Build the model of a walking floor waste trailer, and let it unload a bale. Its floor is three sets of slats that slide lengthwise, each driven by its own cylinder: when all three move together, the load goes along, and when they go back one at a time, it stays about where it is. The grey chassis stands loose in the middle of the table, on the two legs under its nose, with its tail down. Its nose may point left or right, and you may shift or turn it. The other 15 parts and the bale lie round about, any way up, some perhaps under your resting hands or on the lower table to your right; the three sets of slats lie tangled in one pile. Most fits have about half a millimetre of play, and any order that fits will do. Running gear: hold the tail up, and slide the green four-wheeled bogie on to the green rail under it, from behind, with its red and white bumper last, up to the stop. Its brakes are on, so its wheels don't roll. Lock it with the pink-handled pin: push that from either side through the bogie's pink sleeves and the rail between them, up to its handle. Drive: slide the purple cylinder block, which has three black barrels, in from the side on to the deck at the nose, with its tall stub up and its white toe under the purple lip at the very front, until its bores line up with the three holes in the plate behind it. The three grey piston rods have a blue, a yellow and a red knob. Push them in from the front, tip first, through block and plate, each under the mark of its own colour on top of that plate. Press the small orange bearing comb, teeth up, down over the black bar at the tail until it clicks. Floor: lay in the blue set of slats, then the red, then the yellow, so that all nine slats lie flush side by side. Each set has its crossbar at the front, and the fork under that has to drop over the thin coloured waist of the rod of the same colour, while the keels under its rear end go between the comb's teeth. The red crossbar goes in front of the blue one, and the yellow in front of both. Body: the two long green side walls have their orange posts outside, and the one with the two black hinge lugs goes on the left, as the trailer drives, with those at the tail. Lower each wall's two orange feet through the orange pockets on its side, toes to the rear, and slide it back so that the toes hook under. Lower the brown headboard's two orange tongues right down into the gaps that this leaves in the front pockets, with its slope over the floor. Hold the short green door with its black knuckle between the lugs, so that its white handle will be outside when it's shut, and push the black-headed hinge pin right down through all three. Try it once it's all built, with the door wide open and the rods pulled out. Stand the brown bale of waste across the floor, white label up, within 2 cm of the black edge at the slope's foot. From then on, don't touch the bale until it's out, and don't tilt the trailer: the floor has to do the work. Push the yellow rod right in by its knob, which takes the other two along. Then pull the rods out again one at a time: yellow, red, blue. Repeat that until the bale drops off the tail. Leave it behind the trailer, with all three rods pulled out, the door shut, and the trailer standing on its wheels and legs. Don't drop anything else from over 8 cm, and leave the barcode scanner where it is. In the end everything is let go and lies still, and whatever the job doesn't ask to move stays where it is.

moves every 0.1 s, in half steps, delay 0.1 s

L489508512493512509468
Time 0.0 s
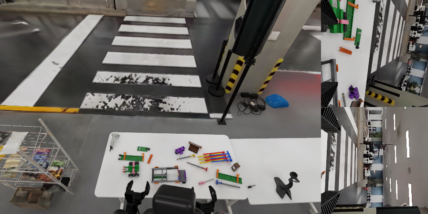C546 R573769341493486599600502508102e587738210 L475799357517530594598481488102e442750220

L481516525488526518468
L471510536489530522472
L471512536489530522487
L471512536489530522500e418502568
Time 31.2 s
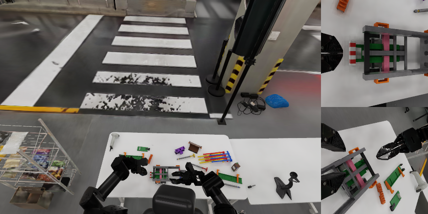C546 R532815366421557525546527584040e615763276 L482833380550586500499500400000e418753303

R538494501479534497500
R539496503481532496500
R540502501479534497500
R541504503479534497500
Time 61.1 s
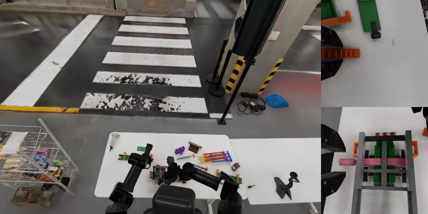C546 R516825358473596500596527499038e607748321 L488846418516586548594500467019e455760316

R555478503
R549476501
R548476499
R551478505
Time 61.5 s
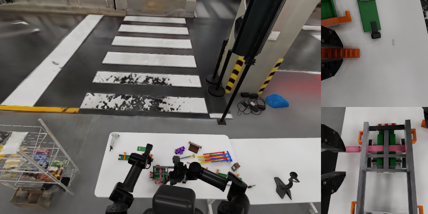C546 R527821357473596500596527499038e615744318 L488846418516586548594500467019e455760316

R527486502
R520488501
R522488499
R527488502
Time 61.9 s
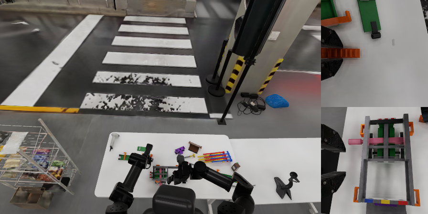C546 R533818357473596500596527499038e621741316 L488846418516586548594500467019e455760316

R521490503
R514490502
R514492502
R512492500
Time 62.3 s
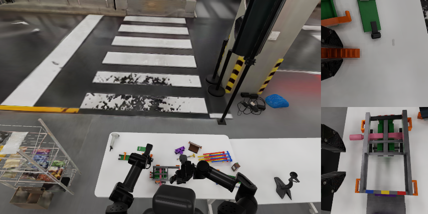C546 R537816357473596500596527499038e624739315 L488846418516586548594500467019e455760316

R514492502
R512492502
R508496503
hold
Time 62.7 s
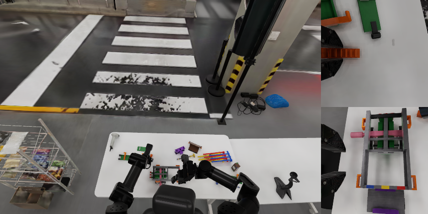C546 R540815357473596500596527498038e625738314 L488846418516586548594500467019e455760316

hold
hold
L500480498
L500458498
L497436506
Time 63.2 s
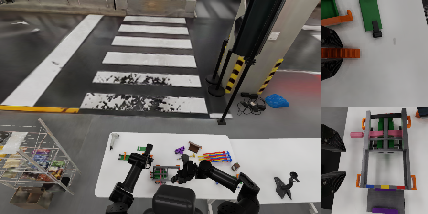C546 R540815357473596500596527499038e626738314 L489844417516587547594500467019e455760316

L495430509
L497418506e473488510
L497408506e474484514
L492400513
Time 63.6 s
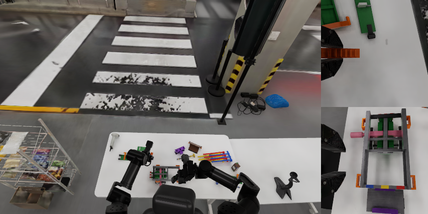C546 R540815357473596500596527499038e626738314 L489831416516587546595500467020e452760317

L500398512
L499436510
L501470510
L500496502e490496503
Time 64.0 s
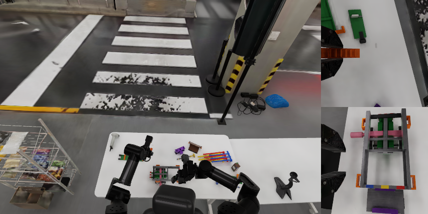C546 R540815357473596500596527499038e626738314 L488816417516587547594500467020e450758319

L500496502e490496503
L493496505
L495496505
L500496502
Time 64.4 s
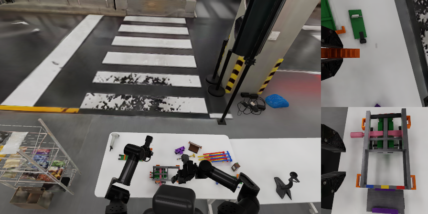C546 R540815357473596500596527499038e626738314 L488816417516587547594501467020e450757319

hold
hold
hold
L503496504e496500501
